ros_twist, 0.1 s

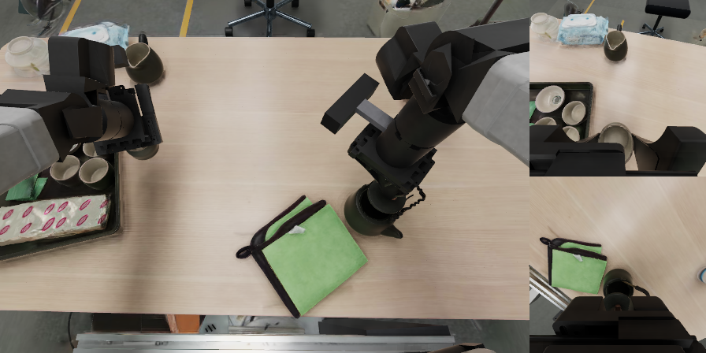R 267 -222 128, 6 6 -100, 71 -71 0, 9. L 411 214 87, 60 10 -79, 17 -98 0, 57. Camera 105 -14 548, 43 -1 -90, -5 -100 -1

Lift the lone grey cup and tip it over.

right_twist: {linear: {x: -0.048, y: 0.059, z: 0.001}, angular: {x: -0.02, y: 0.01, z: 0.47}}
right_gripper: {position: 0.000}
left_twist: {linear: {x: -0.038, y: -0.055, z: 0.024}, angular: {x: -0.47, y: 0.34, z: 0.02}}
left_gripper: {position: 0.047}
